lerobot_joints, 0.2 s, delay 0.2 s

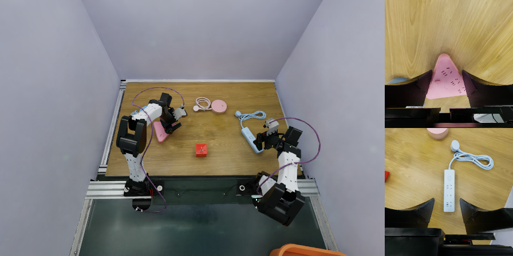R joints -29 50 31 -31 -42 -38, 241 -327 109, 74 34 -58, 42 -91 0, 69. L joints -17 110 77 -44 14 49, 362 185 30, 13 -30 -94, -92 -40 0, 80. Camera -162 59 955, 49 -2 -87, -1 -100 1
{"right_j1.pos": -29.2, "right_j2.pos": 50.4, "right_j3.pos": 31.2, "right_j4.pos": -30.6, "right_j5.pos": -42.1, "right_j6.pos": -38.4, "right_grip.pos": 84, "left_j1.pos": -17.5, "left_j2.pos": 110.0, "left_j3.pos": 77.2, "left_j4.pos": -44.2, "left_j5.pos": 13.8, "left_j6.pos": 49.2, "left_grip.pos": 97}

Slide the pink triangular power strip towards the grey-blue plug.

{"right_j1.pos": -29.2, "right_j2.pos": 50.4, "right_j3.pos": 31.2, "right_j4.pos": -30.6, "right_j5.pos": -42.1, "right_j6.pos": -38.4, "right_grip.pos": 84, "left_j1.pos": -10.4, "left_j2.pos": 107.8, "left_j3.pos": 75.0, "left_j4.pos": -52.1, "left_j5.pos": 7.8, "left_j6.pos": 57.6, "left_grip.pos": 95}
